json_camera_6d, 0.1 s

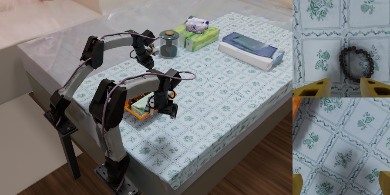R 67 74 1173, 7 57 82, 97 17 -20, 79. L 10 -180 1568, 30 54 79, 67 47 -57, 30. Camera 943, 0 -77 -64
{"right": {"position": [0.067, 0.074, 1.173], "rotation": [0.252, -0.804, 0.539, 0.965, 0.171, -0.196], "gripper": 0.079}, "left": {"position": [0.010, -0.180, 1.568], "rotation": [0.680, -0.699, 0.222, 0.671, 0.471, -0.573], "gripper": 0.030}}

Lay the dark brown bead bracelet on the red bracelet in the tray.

{"right": {"position": [0.066, 0.074, 1.173], "rotation": [0.252, -0.803, 0.539, 0.966, 0.172, -0.196], "gripper": 0.080}, "left": {"position": [0.011, -0.174, 1.578], "rotation": [0.682, -0.694, 0.229, 0.671, 0.470, -0.573], "gripper": 0.030}}
